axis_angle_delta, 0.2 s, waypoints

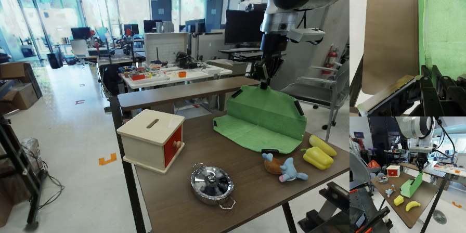R 692 -47 171, -1 0 -100, -21 98 0, 9. Camera 260 455 357, 83 -31 -46, -36 -93 -3

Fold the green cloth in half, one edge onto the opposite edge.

position: 0.3 0.0 0.1; rotation: -0.31 -0.88 -0.36 1.0; gripper: 0.0
